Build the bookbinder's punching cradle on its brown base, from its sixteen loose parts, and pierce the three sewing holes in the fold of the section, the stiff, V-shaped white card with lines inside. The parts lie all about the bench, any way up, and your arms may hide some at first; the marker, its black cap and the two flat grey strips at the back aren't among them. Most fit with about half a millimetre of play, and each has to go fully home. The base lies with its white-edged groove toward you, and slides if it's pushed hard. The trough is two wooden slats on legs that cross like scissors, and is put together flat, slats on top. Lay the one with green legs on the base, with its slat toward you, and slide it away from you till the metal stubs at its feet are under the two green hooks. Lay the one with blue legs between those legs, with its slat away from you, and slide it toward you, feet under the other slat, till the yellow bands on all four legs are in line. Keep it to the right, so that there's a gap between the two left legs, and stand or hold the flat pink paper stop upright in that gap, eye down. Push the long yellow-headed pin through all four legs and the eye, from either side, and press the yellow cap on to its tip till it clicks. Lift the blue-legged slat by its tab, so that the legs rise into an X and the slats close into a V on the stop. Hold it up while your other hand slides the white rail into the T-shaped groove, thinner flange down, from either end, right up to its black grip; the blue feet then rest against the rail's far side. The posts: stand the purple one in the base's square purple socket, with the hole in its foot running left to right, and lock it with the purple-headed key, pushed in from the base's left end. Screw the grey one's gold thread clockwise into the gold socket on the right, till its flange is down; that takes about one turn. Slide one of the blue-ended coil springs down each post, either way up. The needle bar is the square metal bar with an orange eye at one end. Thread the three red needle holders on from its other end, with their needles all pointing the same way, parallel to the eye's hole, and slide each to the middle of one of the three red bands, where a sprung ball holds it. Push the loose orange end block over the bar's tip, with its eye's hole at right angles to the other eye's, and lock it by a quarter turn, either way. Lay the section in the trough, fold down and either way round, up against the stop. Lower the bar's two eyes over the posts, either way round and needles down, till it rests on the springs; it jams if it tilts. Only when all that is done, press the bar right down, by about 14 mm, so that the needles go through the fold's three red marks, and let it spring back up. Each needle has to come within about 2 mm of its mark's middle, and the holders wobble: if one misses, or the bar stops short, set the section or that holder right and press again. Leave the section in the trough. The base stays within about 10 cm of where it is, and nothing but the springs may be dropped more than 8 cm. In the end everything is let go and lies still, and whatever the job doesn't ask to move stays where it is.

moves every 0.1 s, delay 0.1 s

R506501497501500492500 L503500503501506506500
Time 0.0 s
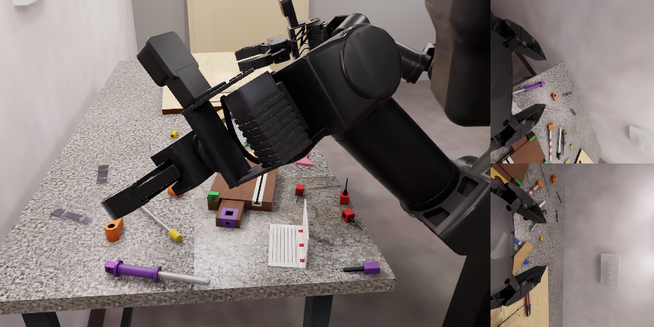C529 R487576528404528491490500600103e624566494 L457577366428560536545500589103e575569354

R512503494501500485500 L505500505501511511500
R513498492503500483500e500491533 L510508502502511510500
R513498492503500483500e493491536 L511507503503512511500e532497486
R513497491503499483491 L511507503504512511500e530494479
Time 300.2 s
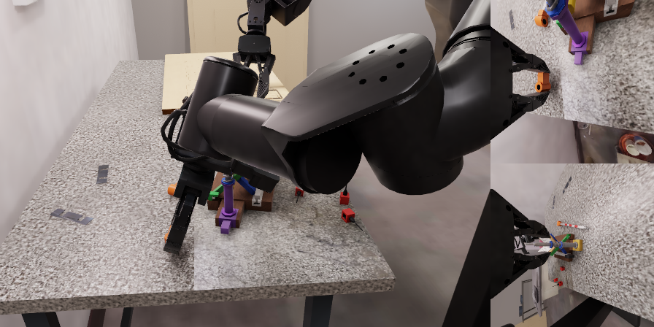C529 R502587481490571430599500485037e573488548 L466622393465594502498501400048e533536328

L501507500
L501507501
L502506500
L501503500
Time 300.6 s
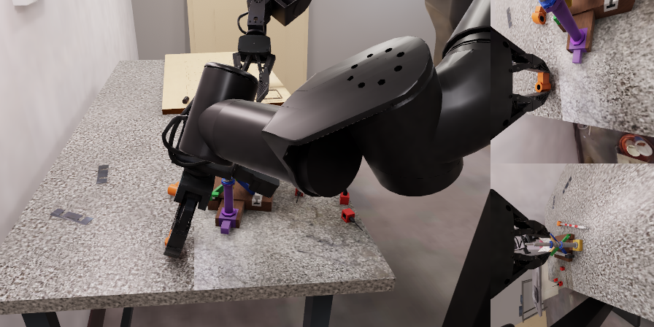C529 R502587481490571430599500485037e573488548 L466624392465594501498501400048e533536328

hold
hold
hold
L501501500500500500514
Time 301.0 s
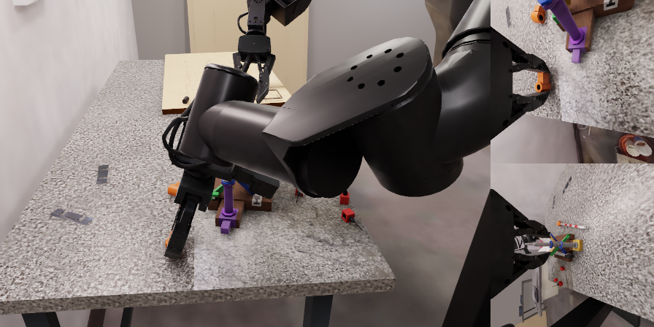C529 R502587481490571430599500485037e573488548 L466624392465594501498501400048e533536328

L501501500500500500513
L501501500500500500511
L500500500500500500505
hold
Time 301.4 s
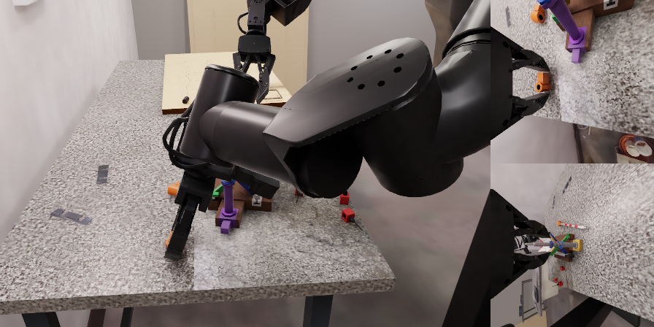C529 R502587481490571430599500485037e573488548 L466625392465594501498501400058e533537328

hold
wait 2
L506486500
L511472500
L505472506502493497500
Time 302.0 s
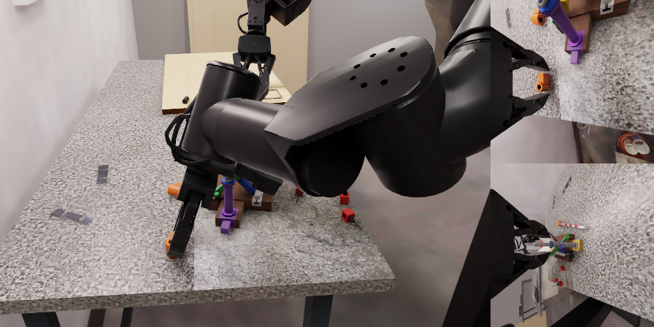C529 R502587481490571430599500485037e573488548 L468621392466594501498500400059e534536328

L500480510504486494500
L495485519506484493500
L494489523505484493500
L492490527505483493500
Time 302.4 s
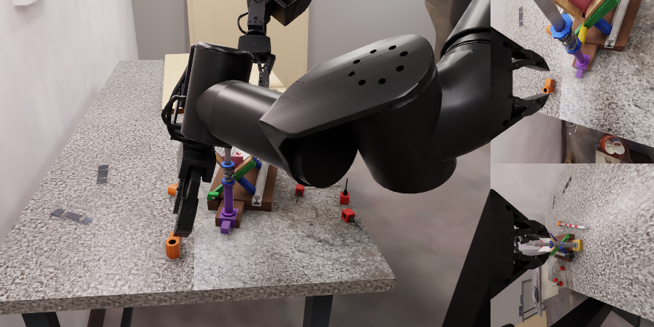C529 R502587481490571430599500485037e573488548 L469614397474597500518505402059e532536330

L492491529506483493500
L492493529506484493500
L492494529505484493500
L492494531505484493500
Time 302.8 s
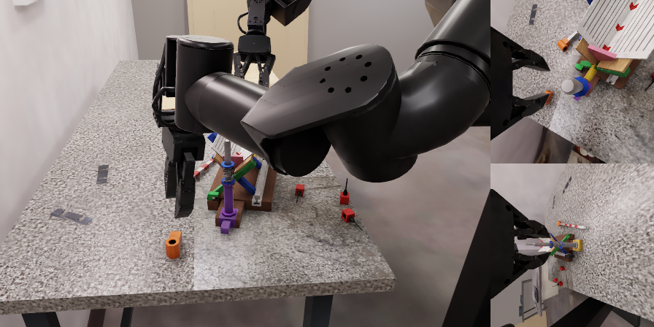C529 R502587481490571430599500485037e573488548 L466612407485599502542508410059e528540340

L492494532506484492500
L492496531506483492500
L492496530505483493500
L493497531505484493500
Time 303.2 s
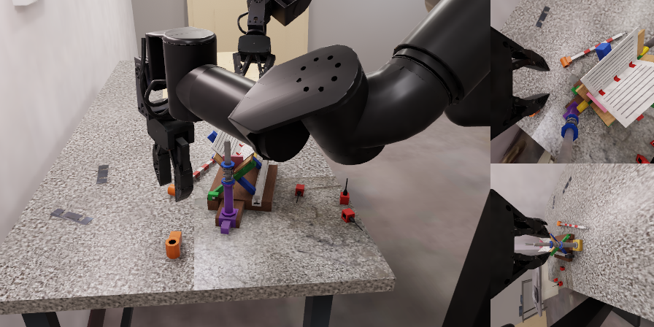C529 R502587481490571430599500485037e573488548 L463611419495600507564508424059e525542352

L494498529505485493500
L496498518504490495500
L497499515503492496500
L495501514503490496500e493493513
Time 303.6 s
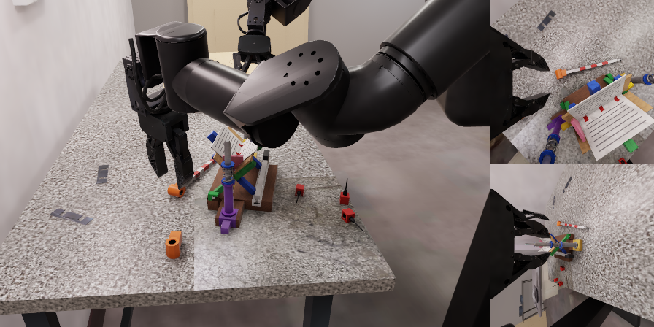C529 R502587481490571430599500485037e573488548 L461611428502599512577506437059e523542362

L496501516503491496500e493492513
L496499509501494497500
L497500508502494497500
L498502507502494498500
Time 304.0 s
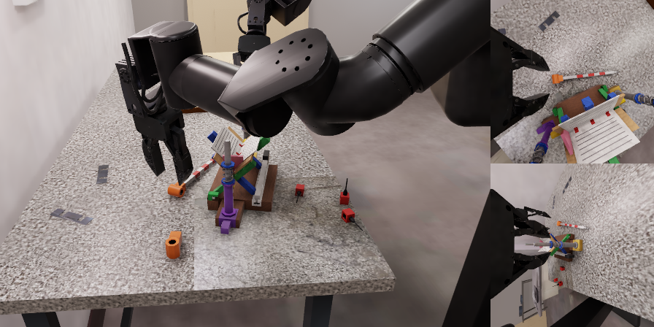C529 R502587481490571430599500485037e573488548 L460611433506599516585503447059e522540367

L498503506502494498500
L499504507502494497500
L500504507502494497500e496495505
L500503506502495497500e496494503
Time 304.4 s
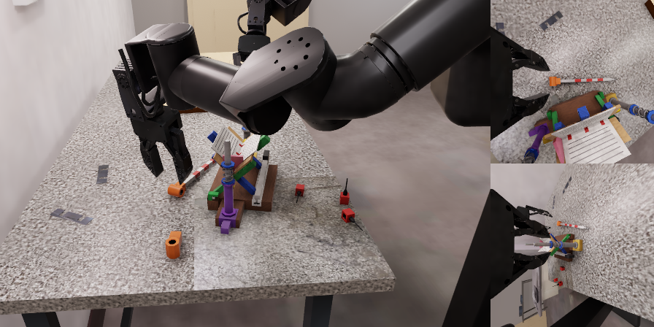C529 R502587481490571430599500485037e573488548 L460613436508598520589501454059e521540370

L497500500
L497499499
hold
hold
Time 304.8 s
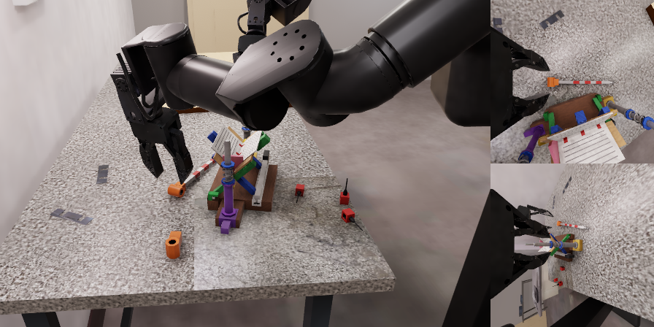C529 R502587481490571430599500485037e573488548 L460613436510597521590500457059e521539371

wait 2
L501509502500500501482
L502516503500500501483
L505518503499500499487
L504515502499500499495
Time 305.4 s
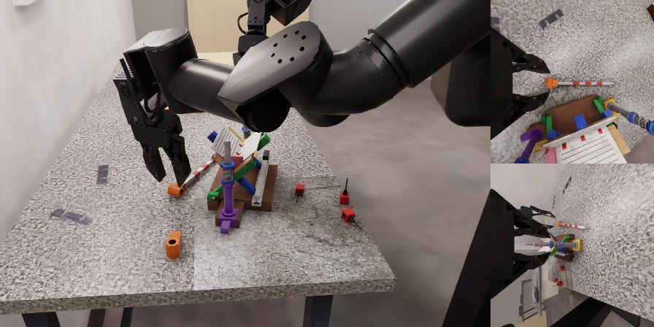C529 R502587481490571430599500485037e573488548 L459617437508597521591501458045e521539372

L502512503
L501508501
L502507501
L502507501
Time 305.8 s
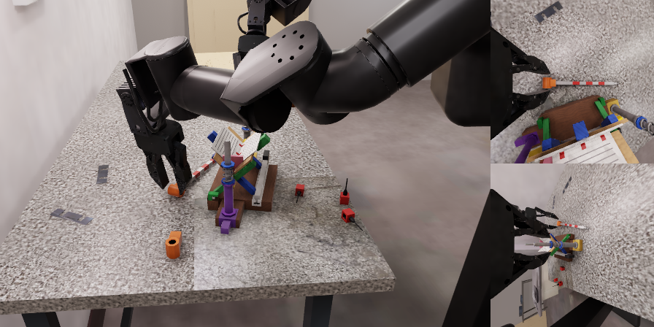C529 R502587481490571430599500485037e573488548 L460621438509598520591501458043e521539374

L502508501e498497500
L502508501e497496500
L499506498
L499503498
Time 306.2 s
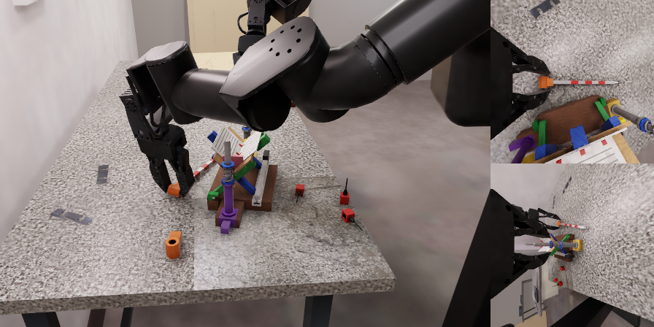C529 R502587481490571430599500485037e573488548 L461624439509597520591500458043e521539375

hold
L500500501500500500460
L500500501500500500460
L500500501500500500468
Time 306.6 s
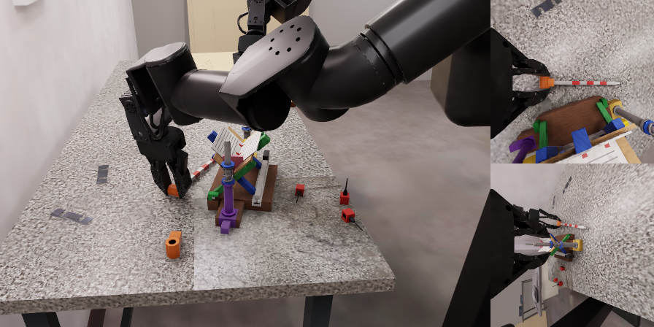C529 R502587481490571430599500485037e573488548 L460624438509598520591500458031e521539375

L501500500500500500471
L501500500500500500471
L500500500501500500471
hold
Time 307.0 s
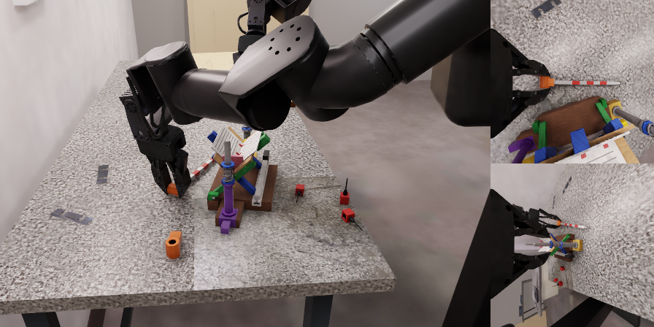C529 R502587481490571430599500485037e573488548 L460624439509598520591501458030e521539375

hold
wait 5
L500489499
L500477499
L498472498
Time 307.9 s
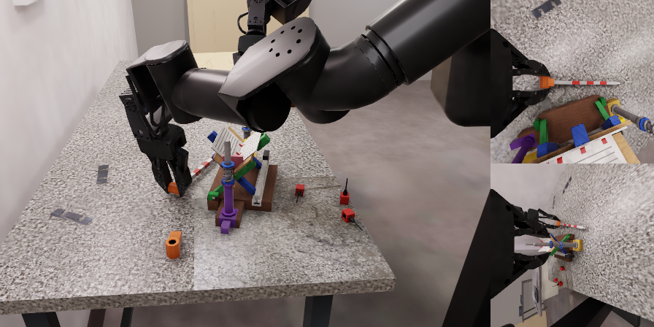C529 R502587481490571430599500485037e573488548 L461622438509597521591500458030e521539373

L496471498
L496482498
L497493499
hold
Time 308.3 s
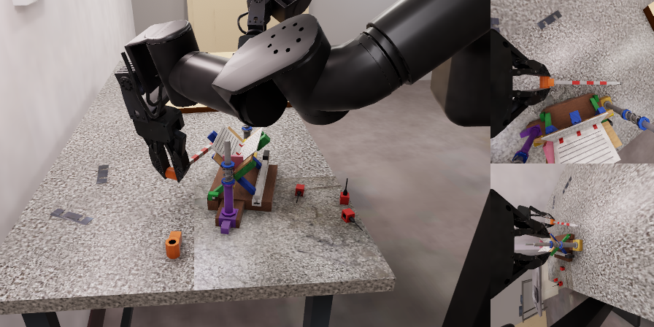C529 R502587481490571430599500485037e573488548 L460613438509597521591501458030e520537370

hold
hold
R503483502498502496500 L499478491
R505466504497504493500 L499456482
R502467502496505493500 L496452482
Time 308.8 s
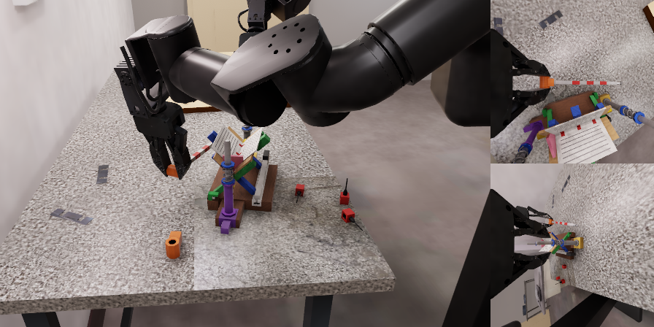C529 R503583482492570429598495483037e574487549 L462608436510597520591499458030e519537367

R501477498496505492500 L497460485
R503483496496505491500 L500465487
R501489497498503495500 L498477491
R501490496497503495500 L500476491501502502490e495485483
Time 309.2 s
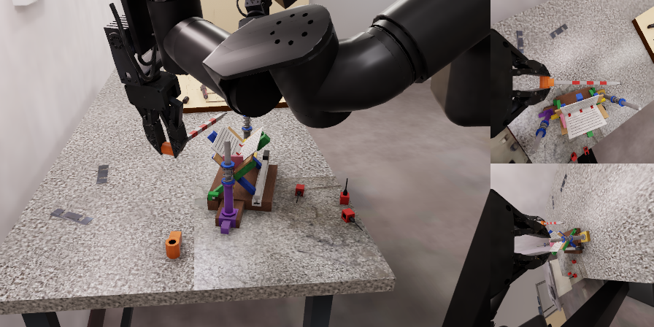C529 R504574482495567426596482477037e577483550 L461593430509597521591500458030e518533358

R503488494496504492500 L505470490501505501490e494481478
R503486494496505491500 L501463485500507503490
R503484493495506489500 L504464487502512504490
R504484491494507487500 L508466490503517504490
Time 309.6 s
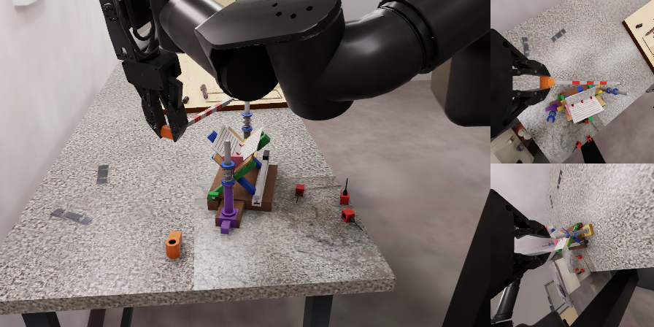C529 R506569479497563422591469472037e577482549 L464582426510597521586502450030e516527351

R503485490494507486500 L508470491503518504490e498478478
R504485490494507486500 L508474493503518504490e498477480
R504487489494507486500e496501499 L507477492502517505490
R504488489494507486500e496502499 L509479495502517505490
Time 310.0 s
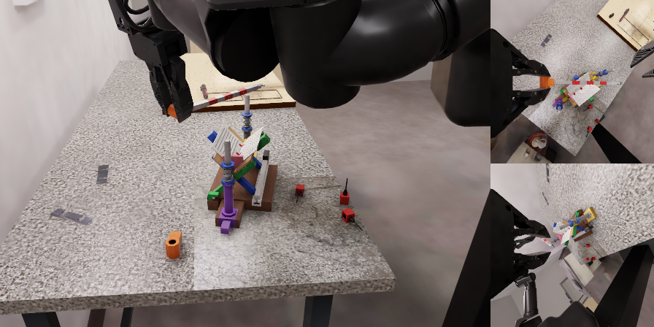C529 R508563475501555417578448466037e575480548 L468571423511597523570509429030e516520343

R504489487493508486495 L511482498503518504490
R504491488494508486495 L511483500503519504490e498483491
R504493487494507486495 L512485501503518504490e497481493
R504494486494507486500 L511486500502517504490
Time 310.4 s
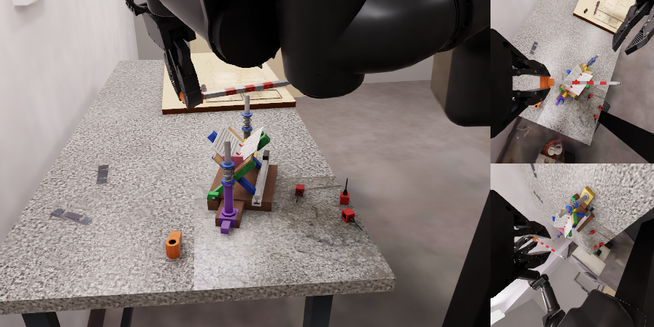C529 R510558470501546411561429464033e574481548 L474564423513596524547516413030e516517340

R505496486494507485500 L514487504503518504490
R505496486494508485500 L517490506503519504490
R504498485494508485500 L520491510503518503490e496487501
R505499484494507485500 L523491513503518503490e495484502
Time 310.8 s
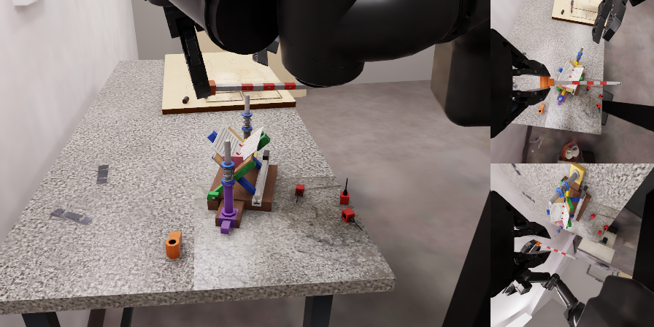C529 R511555464500537407541415466032e571481547 L481560425514596525522522405030e515513339

R505501484494506486500 L524494515502517504490
R505502485495506488500 L526496519502515504490
R504504487497505490500 L525499518502512503490
R504504487497503493500 L520501516501506501490
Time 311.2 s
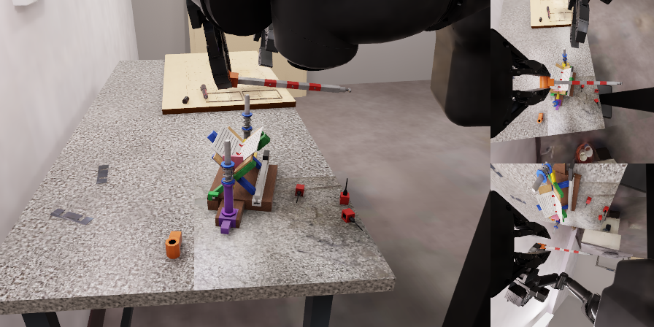C529 R512554457496529404521407471032e569482546 L491558431515596525499525403030e514510341

R503504488498501495500e497508500 L516502514e497490503
R503504489499501496500 L515503513e497488503
R501502491498502497500 L510501508
R501502493 L507500507
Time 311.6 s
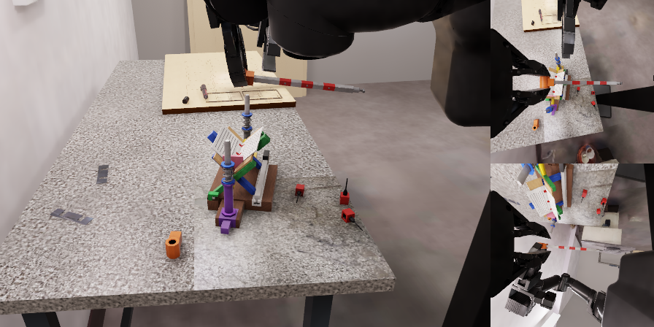C529 R513555453496527404514405473032e568485545 L498559436516596525496526403030e513508342

R501502494499501498500 L507501506
R501501494 L506501506
R502502494500500498500 L506501506e498492502
R501501494 L506501506e498491502
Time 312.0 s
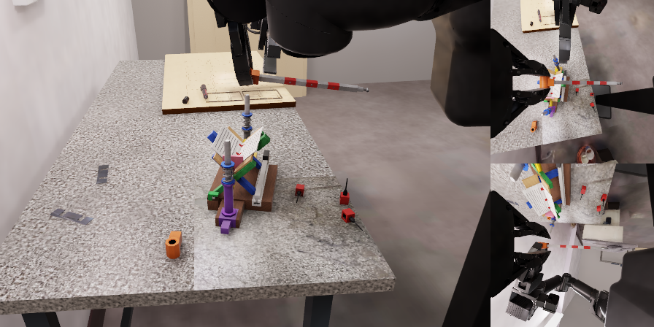C529 R513555451494526404511404474032e567485545 L500559439516596525496526403030e513508343

R501501494499500498500 L504500504
R501501496 L503499504
R501502498 L502500502
hold
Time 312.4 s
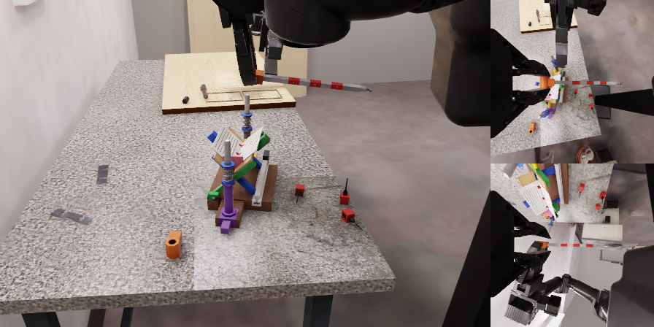C529 R513556449495525403509404474032e566486545 L502559440516596525496526403030e512506343

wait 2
R500503490500500500491
R499504483500500500491
R502505482500500500493
R502504486
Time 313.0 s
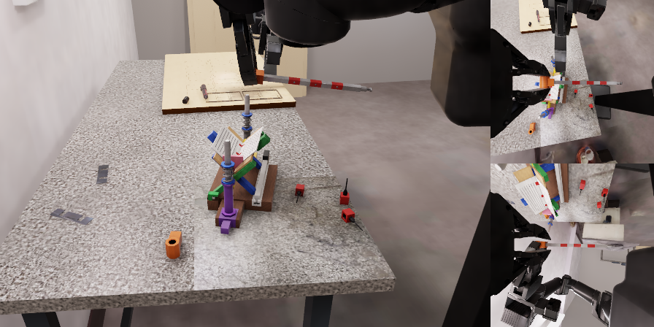C529 R512557445494525403510404474025e565486544 L502559440516596525495526403030e512506343

R502503488
R501502491
R501502493
R501502493
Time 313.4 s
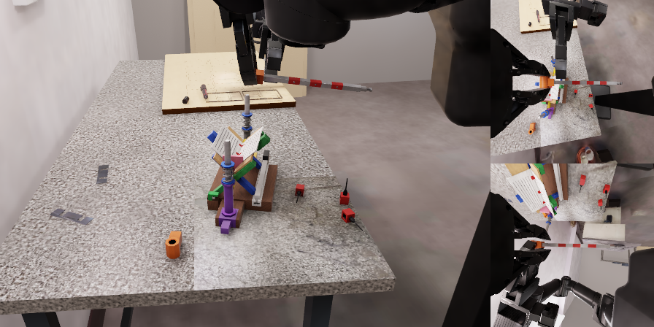C529 R513558441494525403510404474023e563487543 L502559440516596525495526403030e512506343

R501502492
R501502492
R501502493
R501502496
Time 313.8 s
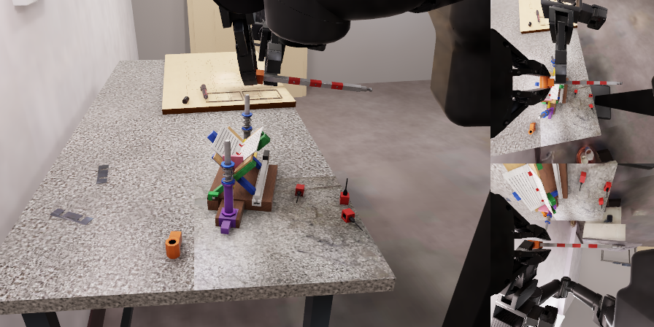C529 R512559439494525403510404474023e562487542 L502559440516596525495526403030e512506343

R501501498
R501500499500499500477
R500500499500499500477
R500500500500500500485
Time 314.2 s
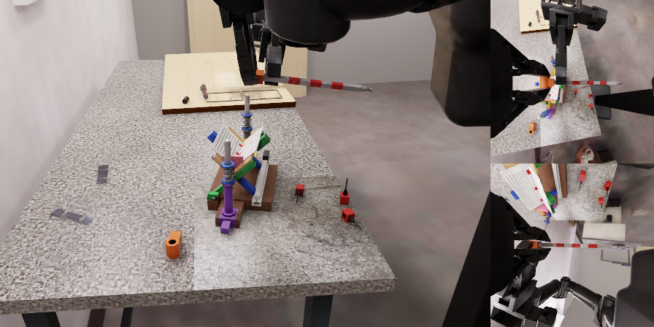C529 R513559438494525403510404474013e561487542 L502559440516596525495526403030e512506343

R500500500500500500491
R501500500500500500491
R501500500500500500491
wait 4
L500500500500501500514
L500500500500501500513
L499500500500500500511
